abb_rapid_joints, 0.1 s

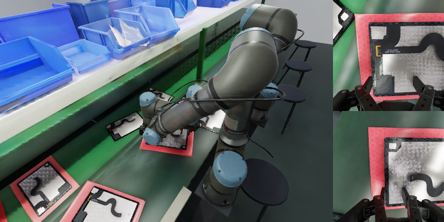R joints -17 -106 -120 -42 86 -44, 292 129 31, 8 4 -100, 89 44 9, 39. L joints -75 -98 -133 -42 91 78, 413 277 16, -5 -2 -100, -90 -44 6, 88. Camera 18 680 790, 43 -58 -69, -80 -60 0
T_ROB_R: MoveAbsJ [-17.2,-106.3,-120.1,-41.6,86.1,-43.7], vmax, fine, tool0;
T_ROB_R: g_MoveTo 39.3;
T_ROB_L: MoveAbsJ [-75.4,-97.9,-132.7,-42.2,91.0,78.3], vmax, fine, tool0;
T_ROB_L: g_MoveTo 87.6;

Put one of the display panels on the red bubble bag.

T_ROB_R: MoveAbsJ [-17.2,-106.3,-119.8,-41.3,85.8,-43.8], vmax, fine, tool0;
T_ROB_R: g_MoveTo 38.2;
T_ROB_L: MoveAbsJ [-75.5,-97.9,-132.8,-42.4,90.9,78.2], vmax, fine, tool0;
